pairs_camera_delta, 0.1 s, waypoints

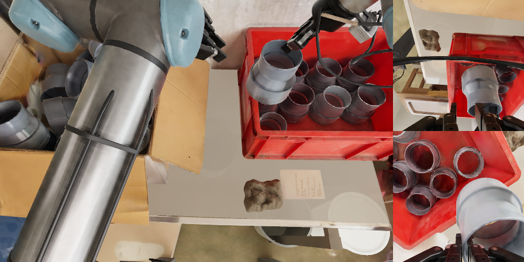R 237 -218 607, -31 21 93, -61 71 -36, 9. L 45 -166 479, 68 34 66, -1 -89 46, 29. Camera 890, -2 -40 -91

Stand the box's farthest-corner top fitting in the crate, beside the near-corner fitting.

R: position x=+93 y=+19 z=-12 rotation rx=+0.6 ry=-0.9 rz=-2.8 grip=-9 | L: position x=-63 y=+15 z=-33 rotation rx=+0.1 ry=-0.1 rz=-0.6 grip=+1
